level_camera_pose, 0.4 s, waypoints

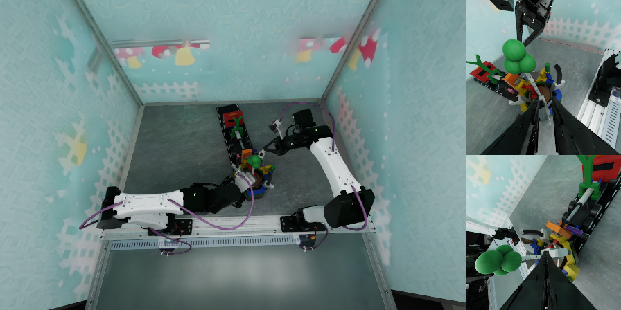R 129 709 417, -77 62 13, 54 54 65, 0. L 46 711 270, 64 49 60, 63 13 -77, 19. Camera 953, -1 88 48, 100 1 0
R532677354423562513554554565000 L511678318564549560563513423019

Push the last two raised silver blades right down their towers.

R531675356421559516552549570000 L510676320561540568573505431019
